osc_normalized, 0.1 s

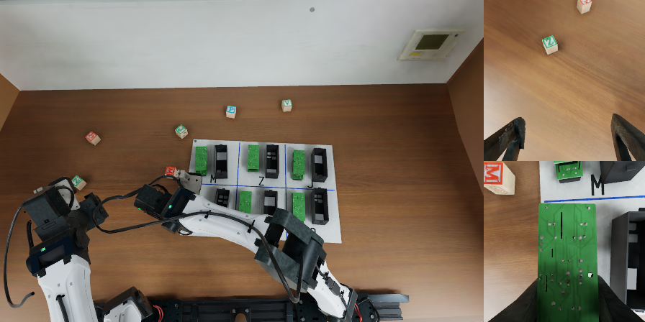R 272 128 79, 44 1 -90, -12 -99 -7, 35. L 240 378 177, 57 31 -76, 51 -86 3, 69. Camera -6 -3 899, 45 -2 -89, -3 -100 0

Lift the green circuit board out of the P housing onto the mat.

[0.000, -0.003, 0.000, -0.004, 0.003, 0.001, 0.56, 0.007, 0.023, 0.004, -0.003, 0.007, 0.009, -0.46]
